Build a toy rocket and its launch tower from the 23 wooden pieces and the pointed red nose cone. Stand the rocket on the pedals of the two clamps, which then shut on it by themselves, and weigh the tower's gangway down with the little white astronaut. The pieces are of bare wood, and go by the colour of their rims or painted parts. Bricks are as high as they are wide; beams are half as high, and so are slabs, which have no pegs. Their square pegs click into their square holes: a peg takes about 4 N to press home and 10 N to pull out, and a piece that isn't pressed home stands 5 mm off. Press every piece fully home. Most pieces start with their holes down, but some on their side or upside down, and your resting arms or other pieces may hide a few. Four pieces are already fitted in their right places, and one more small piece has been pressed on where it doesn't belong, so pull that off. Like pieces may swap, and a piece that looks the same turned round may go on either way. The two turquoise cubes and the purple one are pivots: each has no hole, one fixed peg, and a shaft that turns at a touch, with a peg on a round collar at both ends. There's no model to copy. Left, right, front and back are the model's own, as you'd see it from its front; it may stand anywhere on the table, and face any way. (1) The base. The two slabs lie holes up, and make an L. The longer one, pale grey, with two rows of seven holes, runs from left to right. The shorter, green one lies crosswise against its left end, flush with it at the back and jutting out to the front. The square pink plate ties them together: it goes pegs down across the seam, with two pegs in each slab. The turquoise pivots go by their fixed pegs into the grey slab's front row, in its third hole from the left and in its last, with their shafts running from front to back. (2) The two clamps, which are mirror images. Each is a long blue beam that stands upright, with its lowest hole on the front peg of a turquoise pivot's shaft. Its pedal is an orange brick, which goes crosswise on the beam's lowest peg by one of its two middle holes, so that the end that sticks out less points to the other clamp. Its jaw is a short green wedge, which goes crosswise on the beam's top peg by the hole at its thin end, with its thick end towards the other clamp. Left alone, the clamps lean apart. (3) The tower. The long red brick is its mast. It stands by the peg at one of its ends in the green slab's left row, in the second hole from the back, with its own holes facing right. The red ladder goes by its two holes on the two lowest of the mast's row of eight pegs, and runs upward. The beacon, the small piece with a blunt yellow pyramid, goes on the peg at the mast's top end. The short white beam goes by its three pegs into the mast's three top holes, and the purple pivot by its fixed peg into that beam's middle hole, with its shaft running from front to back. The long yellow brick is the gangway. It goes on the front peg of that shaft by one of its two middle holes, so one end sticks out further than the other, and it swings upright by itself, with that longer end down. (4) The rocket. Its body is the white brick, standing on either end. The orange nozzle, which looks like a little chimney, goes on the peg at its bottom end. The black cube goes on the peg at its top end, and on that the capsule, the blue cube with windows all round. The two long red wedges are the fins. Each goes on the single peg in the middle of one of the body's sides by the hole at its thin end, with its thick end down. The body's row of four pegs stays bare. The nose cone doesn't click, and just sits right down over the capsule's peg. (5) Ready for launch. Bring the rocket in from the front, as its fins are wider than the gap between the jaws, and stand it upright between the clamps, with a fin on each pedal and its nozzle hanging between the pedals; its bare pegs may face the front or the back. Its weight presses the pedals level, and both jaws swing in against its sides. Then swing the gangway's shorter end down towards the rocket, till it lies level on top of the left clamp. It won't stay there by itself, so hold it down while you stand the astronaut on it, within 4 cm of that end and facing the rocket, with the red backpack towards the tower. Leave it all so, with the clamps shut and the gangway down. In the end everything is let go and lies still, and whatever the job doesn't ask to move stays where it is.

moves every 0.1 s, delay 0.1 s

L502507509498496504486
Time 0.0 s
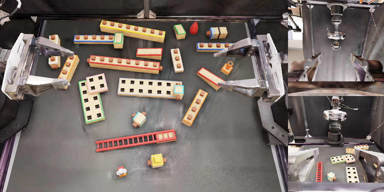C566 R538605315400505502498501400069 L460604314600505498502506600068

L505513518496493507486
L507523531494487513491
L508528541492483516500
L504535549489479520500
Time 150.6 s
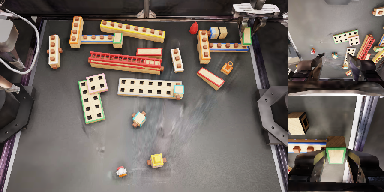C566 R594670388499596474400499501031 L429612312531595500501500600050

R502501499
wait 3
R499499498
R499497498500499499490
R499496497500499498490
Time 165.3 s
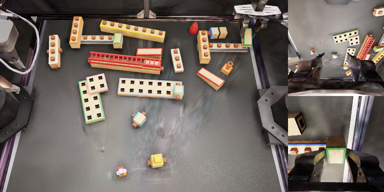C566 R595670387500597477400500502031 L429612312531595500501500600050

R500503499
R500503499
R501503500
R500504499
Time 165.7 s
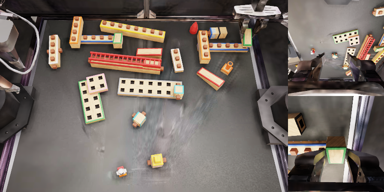C566 R595671388500597477400500502031 L429612312531595500501500600050

R500504499
R500504499
R499504499
R500504499
R500505499
R500505499
R500505499
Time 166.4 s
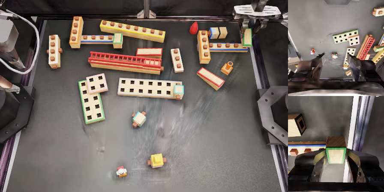C566 R595671388499597477400500502031 L429612312531595500501500600050

R500504499
R500504499
R500505499
R500505499
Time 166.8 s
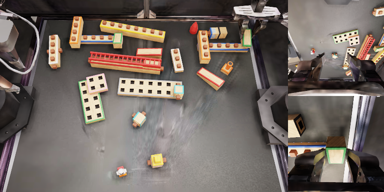C566 R595672388499597477400500503031 L429612312531595500501500600050

R500504499
R500503499
R501502499
R500503498
R500502499
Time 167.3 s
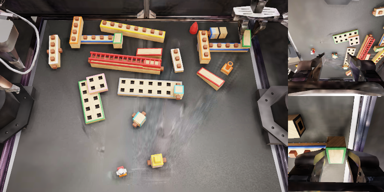C566 R595672388499597477400500503031 L429612312531595500501500600050

hold
hold
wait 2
R500501500499498500490
R500503500497497499490
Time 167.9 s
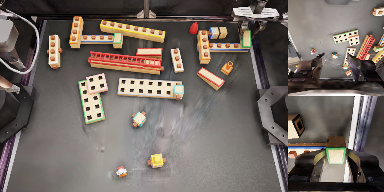C566 R595673387499597476400500502031 L429612312531595500501500600050

R500504499497498499490
R500504500
R500504500
R500505499
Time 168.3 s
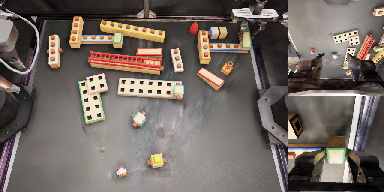C566 R595674387500597474400501502031 L429612312531595500501500600050

R500505499
R500505499
R500506499
R500500500500500500490
hold
R500499500
R500498500
R500497500
R500497500
R500497499
R500497500
R500497501
R500497501
R500497501
R500497501
R499497502
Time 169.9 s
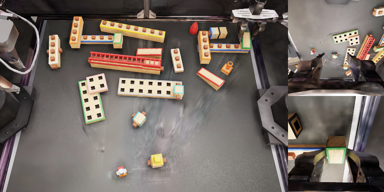C566 R595674387500596473400501501031 L429612312531595500501500600050

R500498501
R500498502
R499498501
R499498502
R499498502
R499498502
R499499501
R499499502
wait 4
R500500500500500500524 L509502507503497499475
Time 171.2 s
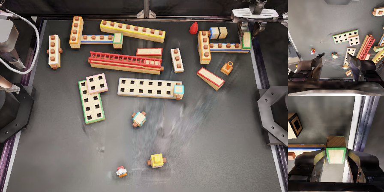C566 R595674387500596473400501501031 L429612312531595500501500600050

R500500500500500500524 L519504514505496497475
R500500500500500500519 L532507524508493494486
L540509533511491492500
R500489502 L548511542514491489500
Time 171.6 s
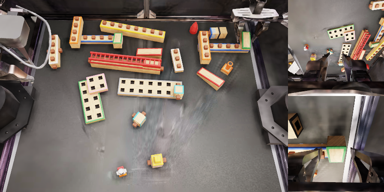C566 R595674387500596474400501501053 L437613317537593508495493600026

R499478505 L553513547516492488500
R491464503502495500500 L556514550517494488500
R482456499503491501500 L556513550518497488500
R465454486506483502500 L557515548518501487500
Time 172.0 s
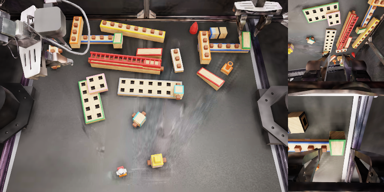C566 R594665388501597475400500499053 L456618333548583528485476596026

R452456474507477503500 L558517545518505487500
R448458463508472503500 L559523537516511487500
R452461455508471503500 L559529531514515487500
R459464448507471504500 L554540515508521489500
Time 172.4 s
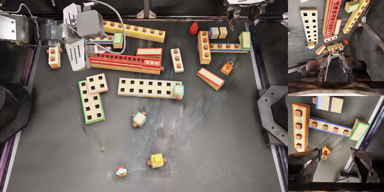C566 R575646379501599488405497468053 L481627349565565540488457590026

R463466445507471504500 L549549502504526491500
R470468440507471504500 L536555486498528493500
R475470437506471504500 L525560476493530495500
R483471434506470505500 L510558463486530496500
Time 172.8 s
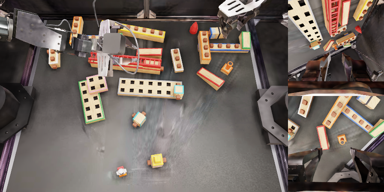C566 R564634362497600497420496440053 L495644347578559520510456589026

R489472432506468505500 L497556458482529498500
R497474431506467506500 L485546455480526499500
R504477431506467507500 L479539453478524500500
R511480435505468507500 L476528458478519501500
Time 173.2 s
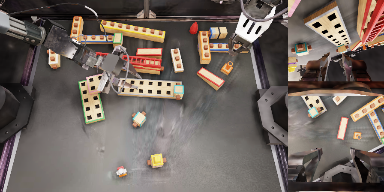C566 R559621339486599504449496414053 L495664333579558480541474588026

R516483440505469507500 L474520463480516502500
R519489451504472505500 L478511472484512501500
R520493459503475504500 L481506478487509501500
R517498471503481502500 L488501488492504500500
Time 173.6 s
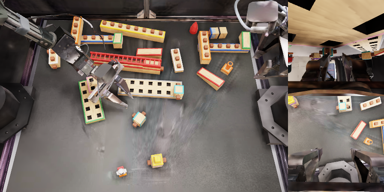C566 R565612318471596503484498401053 L487673321571552453558495581026

R514501478502485501500 L493498495496501500500
R507506488501491499500 L497496499
R502509495501496497500 L498496500
R499510499501499496500 L498496500
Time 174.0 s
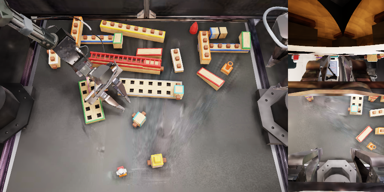C566 R569609311465594499500499400053 L485673319569551448561499580026

R498510500501500495500 L498496500
R498510500500500495500 L499496500
R498510499500500495500 L500495501
R498508500500500496500 L501495500
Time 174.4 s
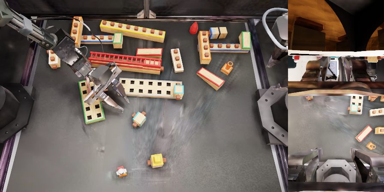C566 R570610311466594500500500400053 L484674319569551448560500580026

R498505499 L501496502
R499503500
hold
hold
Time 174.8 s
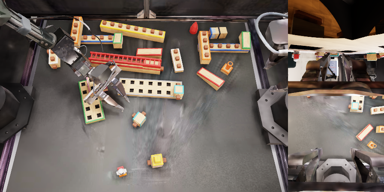C566 R569611311469595500500500400053 L484673319570550448560499580026

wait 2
L506504494
L510507489499501500500
L511510486
L510511486
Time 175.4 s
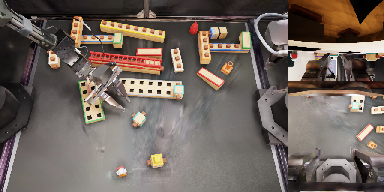C566 R569612311469595499501500400053 L486673318570549449559500581026

L510509489
L510508492
L510508492
L509508493
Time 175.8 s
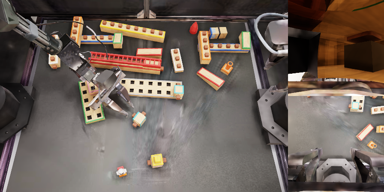C566 R569612311469595499501500400053 L488675315570549448559501581026

L509508492
L508508492
L506506493
L504505495
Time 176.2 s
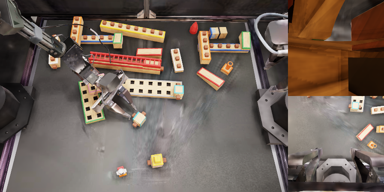C566 R569612311469595499501500400053 L490676314570549448559501581026

L504504497
L503504497
L503504497
L503504497
L502502498
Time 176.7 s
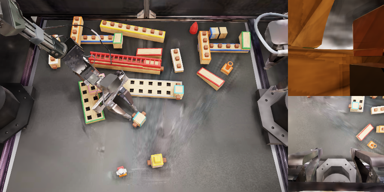C566 R569612311469595499501500400053 L491677313570549448559501580026

L502501498
hold
hold
hold
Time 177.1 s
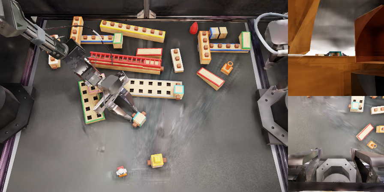C566 R569612311469595499501500400053 L491678313569549448560500580026

hold
L500501499
L500501498
hold
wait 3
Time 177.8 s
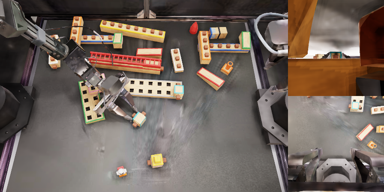C566 R569612311469595499501500400053 L491678312569549448560500580026

L500500500500501500475
L499500499500501500475
L500499499500500500488
L500499500500500500488
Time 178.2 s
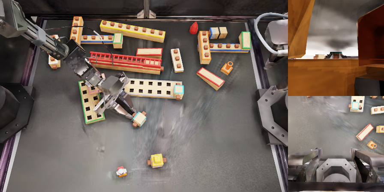C566 R569612311469595499501500400053 L491678312569550447560500580013

L500500500500500500488
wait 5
R491497499496505501511 L501489502499499500490
R481495497492509501511 L502477503499499499490
R465491498486516501506 L507458510498495495490
R454486499481520502500 L510447516497492492490
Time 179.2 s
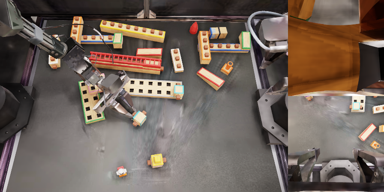C566 R565611311470595496494494400063 L492674312570549447560501580013

R442485507477525503500 L513440530493487486490
R435483512475528504500 L515437541490483482490
R432484523474530505500 L513436551490479480490
R433484529474530506500 L511436555491478478490
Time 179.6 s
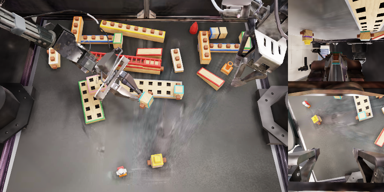C566 R546608314464591480464467413064 L497654321583532455547500588013

R436485539475529507500 L505438557492478478490
R440485544476529507500 L500439558493479478490
R446487551477528508500 L494442556495480479490
R450488555479527508500 L490447553496481480490
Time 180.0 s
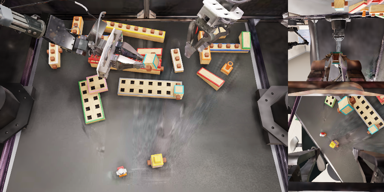C566 R524606328450582470438443446064 L500633340597505475525500597013

R459489556481524508500 L488454545498484483490
R465489554483522508500 L486461539498486485490
R474489548486518508500 L487469530499489489490
R479490541489515507500 L488476525500491491490
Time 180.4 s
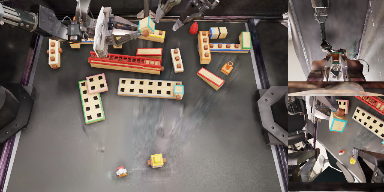C566 R510606348436571469431430482064 L497618354599485493507501600013

R485489531492511506500 L491486515500494495490
R489489524494509506500 L494493509500497497490
R494488513497505505500 L496496505
R497488505500502504500 L496497504
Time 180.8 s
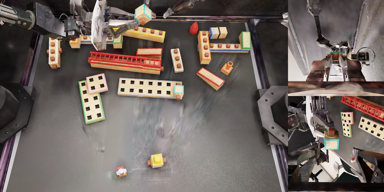C566 R506606359429565472432426500064 L496614358598480498502501600013

R498487500501500503500 L496498504
R498488498 L497498504
R499488497 L497499503
R499488497 L498499502
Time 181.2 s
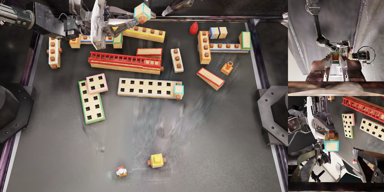C566 R505606360428564472433426501064 L495614359598479499502501600013

R499489497 L499499500
R500492497 L500499500
R501494497
R501495498
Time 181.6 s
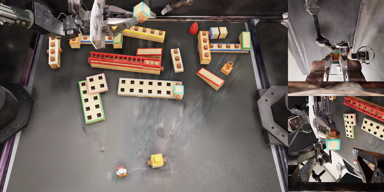C566 R505604360428563472434425501064 L495614359598479499501501600013

R501496499
R500497498
hold
hold
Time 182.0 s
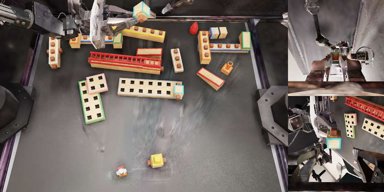C566 R505603360427563472434425501064 L495614359598479499501501600013

hold
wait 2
R493506498500501500500
R486509498
R487509497500501500500
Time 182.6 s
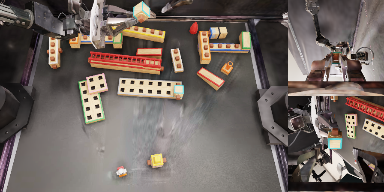C566 R504603360427562473435424500064 L495614359598479499501501600013

R487513496
R488516499
R488518499499501498500
R489517498
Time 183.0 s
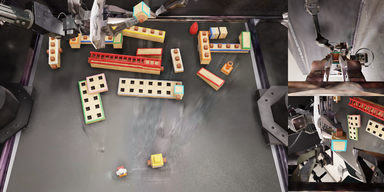C566 R500604359426562475436423500064 L495614359598479499501501600013

R491516499
R492516499
R492516499
R491516499
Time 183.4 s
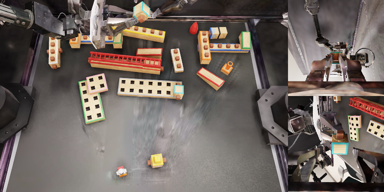C566 R498606358425562475436423500064 L495614359598479499501501600013

R492516499
R495514500
R496512500
R497511501
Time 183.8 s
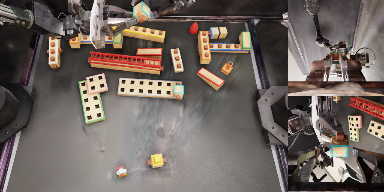C566 R496607358426562475436423501064 L495614359598479499501501600013

R497511500
R498511500
R498508500
R499505500
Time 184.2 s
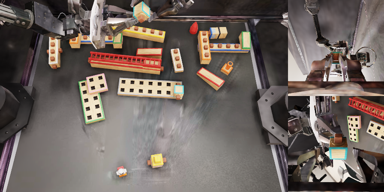C566 R496609358426562475435424501064 L495614359598479499501501600013

R500504499
R500502500
hold
hold
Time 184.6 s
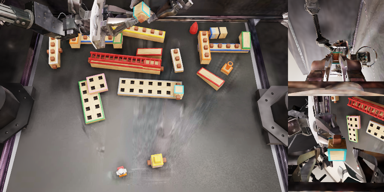C566 R496610358426563474435424501064 L495614359598479499501501600013

hold
hold
R500501500500500500460
R500500500499500500460
R501500500499501500460
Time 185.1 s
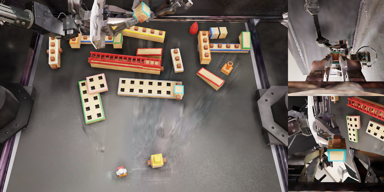C566 R496610358427563474435424501041 L495614359598479499501501600013

R500499500499501501470
R500500499500500501470
R500500499500500500470
hold
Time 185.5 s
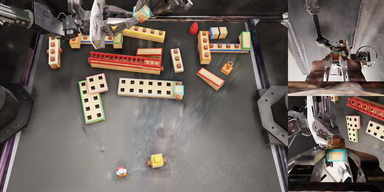C566 R496610358426563474435424502031 L495614359598479499501501600013

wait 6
L500499500501500500523
L500500500501500500523
R500498499 L501500499500500500518
hold
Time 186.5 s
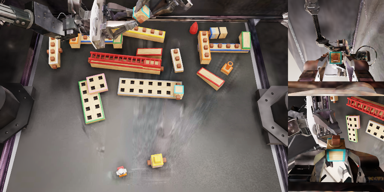C566 R496610358427563474435424502031 L495614359598479499501500600033

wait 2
R501498501
R501498501
hold
L489502500500500502500
L477501501501499503500
L465498502502496508500
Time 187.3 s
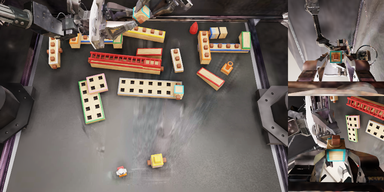C566 R496610357427563474434425502031 L492613358598480498501499600034

R500498501 L457495506503492513500
L458490511506486517500
L461487517508480520500
R498509496498499496490 L468485525508475520500
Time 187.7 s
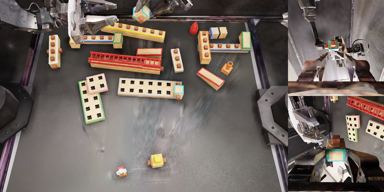C566 R496610357427563474434425502031 L479608361599497512488490599034

R495519490497498492490 L473485530508471518500
R492537482495498485490 L480489523504474517500
R489552475494497479490 L485489515501478516500
R491564469494496473490 L483490506497481515500
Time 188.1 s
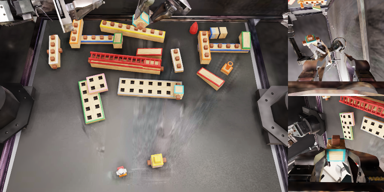C566 R495616354434570471426433505031 L471603369591513540463478590034

R493571466495496470490 L480492500494482516500
R498575466498498467490 L475496491492485517500
R501575467501499466490 L471499484491487518500
R504571471504500469490 L469505469487494520500
